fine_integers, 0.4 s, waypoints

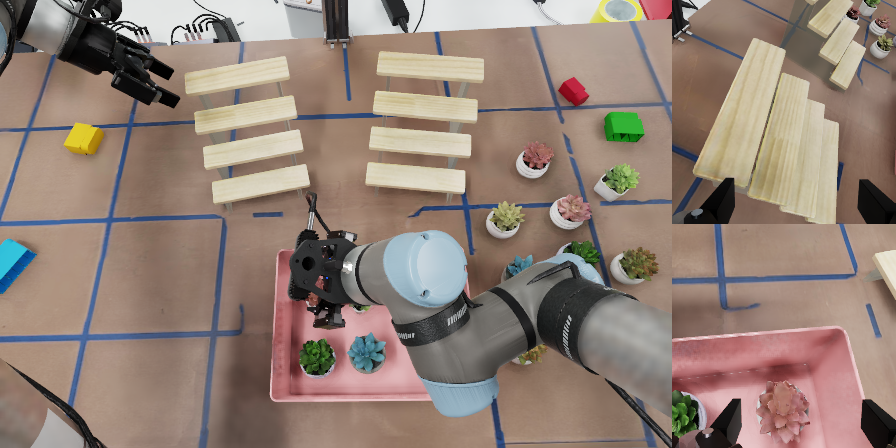R 371 40 117, 22 44 -87, 97 -16 17, 87. L 688 276 226, 3 -65 -76, -90 -34 26, 88. Camera 165 -18 802, 41 3 -91, -1 -100 -4
37095,4042,11674,-21494,-18996,-7057,8731,68816,27605,22563,21212,-13310,5239,8760

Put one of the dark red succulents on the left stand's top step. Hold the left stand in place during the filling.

37094,4042,11674,-21497,-19003,-7075,8731,73530,31460,20823,18879,-15482,8478,8760
